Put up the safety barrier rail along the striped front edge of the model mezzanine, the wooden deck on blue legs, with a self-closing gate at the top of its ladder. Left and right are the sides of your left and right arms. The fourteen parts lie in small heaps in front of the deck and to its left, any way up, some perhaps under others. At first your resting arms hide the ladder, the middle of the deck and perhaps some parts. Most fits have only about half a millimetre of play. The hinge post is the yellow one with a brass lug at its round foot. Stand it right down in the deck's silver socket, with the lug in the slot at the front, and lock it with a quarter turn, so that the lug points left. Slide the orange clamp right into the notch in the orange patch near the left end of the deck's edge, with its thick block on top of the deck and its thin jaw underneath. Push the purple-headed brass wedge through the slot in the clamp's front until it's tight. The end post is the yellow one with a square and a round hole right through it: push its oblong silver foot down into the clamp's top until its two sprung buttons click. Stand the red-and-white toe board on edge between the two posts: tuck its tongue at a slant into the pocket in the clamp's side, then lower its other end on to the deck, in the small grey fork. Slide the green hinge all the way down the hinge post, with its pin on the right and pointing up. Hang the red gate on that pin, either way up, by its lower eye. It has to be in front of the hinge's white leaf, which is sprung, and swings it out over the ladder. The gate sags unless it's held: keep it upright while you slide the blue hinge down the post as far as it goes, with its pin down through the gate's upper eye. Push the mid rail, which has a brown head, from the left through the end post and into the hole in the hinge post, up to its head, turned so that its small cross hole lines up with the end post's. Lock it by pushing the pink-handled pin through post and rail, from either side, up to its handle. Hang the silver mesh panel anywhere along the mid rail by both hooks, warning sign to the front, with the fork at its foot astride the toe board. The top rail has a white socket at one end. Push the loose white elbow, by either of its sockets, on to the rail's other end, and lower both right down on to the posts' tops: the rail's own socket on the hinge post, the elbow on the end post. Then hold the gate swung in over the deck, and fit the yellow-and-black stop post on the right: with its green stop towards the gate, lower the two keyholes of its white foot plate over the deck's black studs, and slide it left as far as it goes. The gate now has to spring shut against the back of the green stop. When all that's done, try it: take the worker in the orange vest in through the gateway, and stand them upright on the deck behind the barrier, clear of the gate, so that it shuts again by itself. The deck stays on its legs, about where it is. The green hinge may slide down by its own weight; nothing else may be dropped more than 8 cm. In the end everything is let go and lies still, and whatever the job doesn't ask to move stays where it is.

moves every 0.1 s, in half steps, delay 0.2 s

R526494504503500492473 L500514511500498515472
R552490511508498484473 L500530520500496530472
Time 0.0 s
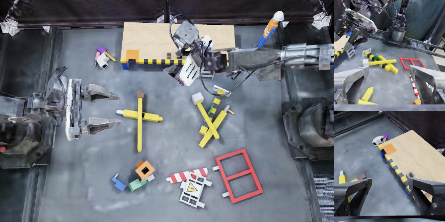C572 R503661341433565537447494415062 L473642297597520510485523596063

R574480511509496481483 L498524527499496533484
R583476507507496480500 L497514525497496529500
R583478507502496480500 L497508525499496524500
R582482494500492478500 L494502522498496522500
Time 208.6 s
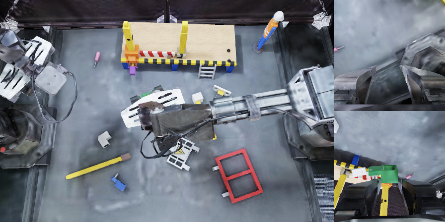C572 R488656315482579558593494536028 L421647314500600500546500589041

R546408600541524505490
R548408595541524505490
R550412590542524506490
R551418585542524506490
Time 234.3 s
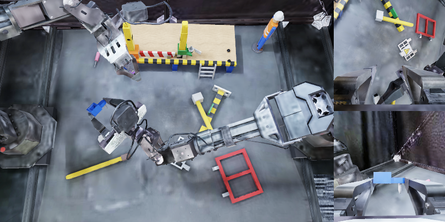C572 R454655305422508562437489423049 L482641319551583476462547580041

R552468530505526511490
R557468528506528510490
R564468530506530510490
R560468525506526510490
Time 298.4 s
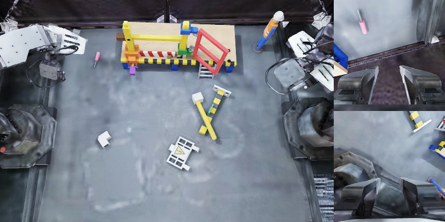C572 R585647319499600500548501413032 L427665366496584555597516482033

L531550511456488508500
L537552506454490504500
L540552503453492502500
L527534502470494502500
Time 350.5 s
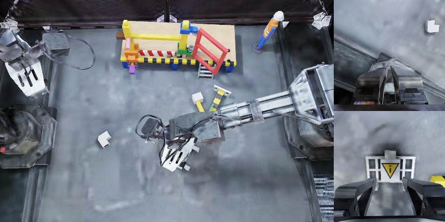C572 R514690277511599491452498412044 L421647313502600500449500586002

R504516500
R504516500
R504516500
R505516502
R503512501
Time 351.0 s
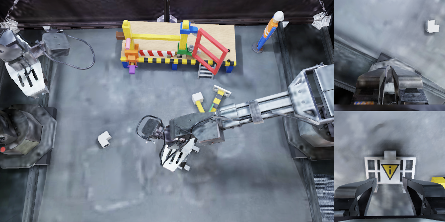C572 R515691277511599491452498412044 L421647313502600500449500586002

R501506502
hold
hold
hold
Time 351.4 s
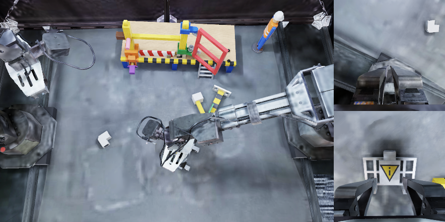C572 R515693277512599491452498412044 L421647313502600500449500586002

hold
R500502500500500500460
R500502500500500500460
R499502498500500500466
R501502497500500500466
R501502497500500500466
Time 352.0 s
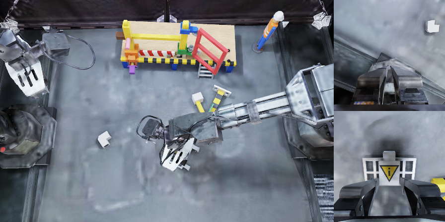C572 R515693277512599491452498412035 L421647313501600500449500586002

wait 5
R495476498499500503490
R490450498498500505490
R491432499500498504490
R486416502501496508490
R488424522509484505490
R490436539514472503490
R493446555520466500490
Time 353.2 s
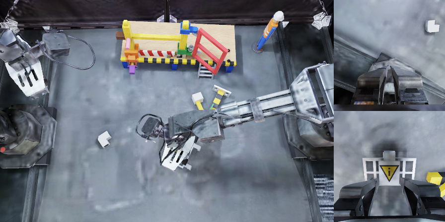C572 R515687277514599492454499411035 L421647313501600500449500586002

R493452561523464499490
R489450567525464498490
R486450571524464496490
R484452572524464496490
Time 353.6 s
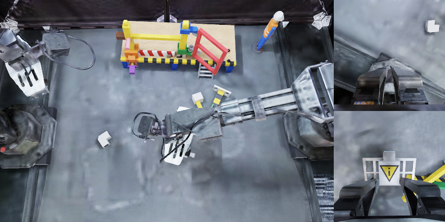C572 R516681286518598507474511404035 L421647313501600500449500586002

R488458574526466494490
R487466573528466490490
R485470573528468488490
R485474573529468486490
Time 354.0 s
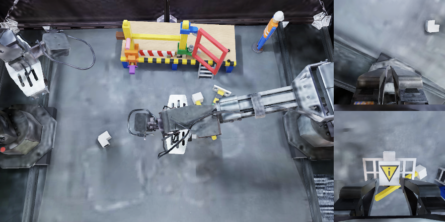C572 R514676298519595525499525403035 L421647313501600500449500586002

R485476573529468486490
R484480572528470484490
R483482570528470484490
R483482568527472482490
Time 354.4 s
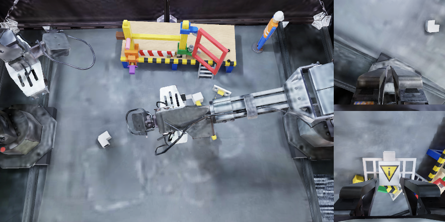C572 R513674309521587544523539411035 L421647313501600500449500586002

R480480567527472482490
R481478564528472480490
R480476562528472480490
R479472559528474480490
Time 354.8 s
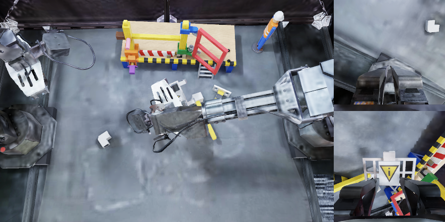C572 R510673320522577560545547424035 L421647313501600500449500586002

R479470559528474478490
R477468555528476478490
R477466553529476477490
R477464549529478475490
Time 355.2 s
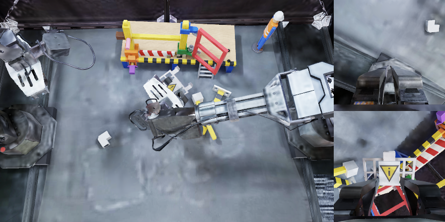C572 R508672329521563575565548441035 L421647313501600500449500586002

R475464545529478475490
R475462545529478475490
R475460543528478473490
R472460538530480472490
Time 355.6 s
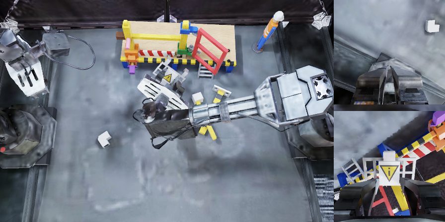C572 R504669336518547586582542460035 L421647313501600500449500586002

R472458536530482472490
R472456531530482472490
R471456529530482472490
R470454526530484472490
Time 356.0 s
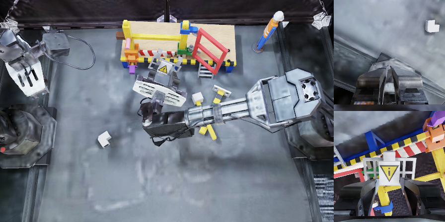C572 R500666342513530594593528478035 L421647313501600500449500586002

R470456521530486472490
R471456519530488474490
R474460515528488478490
R479462513522492484490
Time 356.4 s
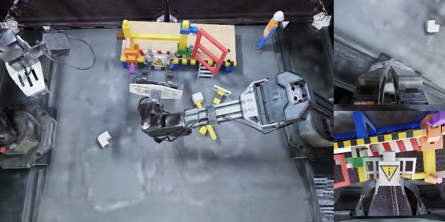C572 R495663346507513599599511491035 L421647313501600500449500586002

R487470516514496492490
R492474516510498498490
R495480519507500501490
R498482520506500504490
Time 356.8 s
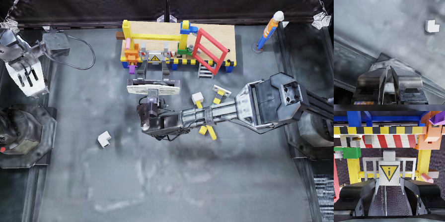C572 R492661347503503600600500497035 L421647313501600500449500586002

R497480519506500504490
R496478512504500505490
R498480505
R497478503504500505490
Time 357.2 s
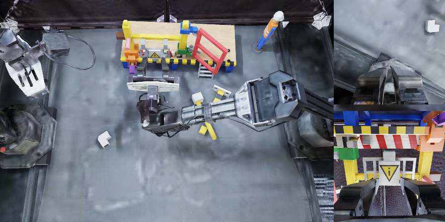C572 R492662350503502600600499497035 L421647313501600500449500586002

R497476503504500505490
R499478503504500505490
R499480503
R500482500
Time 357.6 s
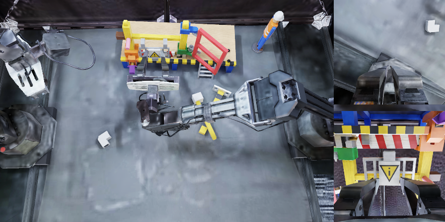C572 R492661351502502600600499498035 L421647313501600500449500586002

R500484500
R500486500
R500490500
R500490500
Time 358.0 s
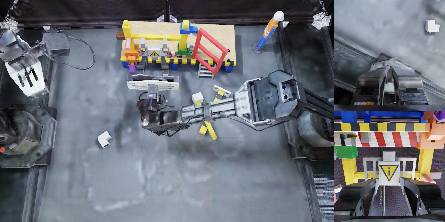C572 R492661351503501600600500497035 L421647313501600500449500586002

R500492500
R500494500
hold
hold
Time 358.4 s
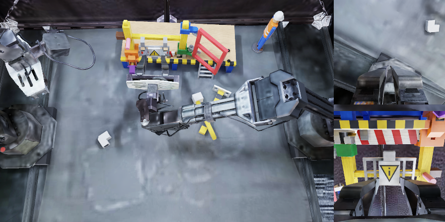C572 R492659351503501600600501497035 L421647313501600500449500586002

hold
R504500509500504500490
R505498517500508500490
R506500524500506500490
R504510526
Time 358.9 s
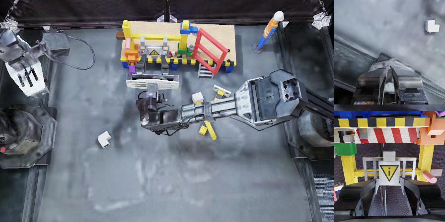C572 R492658351504500600600502496035 L421647313501600500449500586002

R502514514
R498514512
R498514512
R496514512
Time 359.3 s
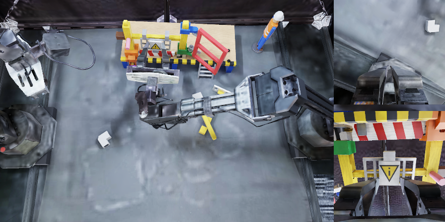C572 R493657355507501600600503493035 L421647313501600500449500586002

R499520513
R499526509
R498526505
R497526503
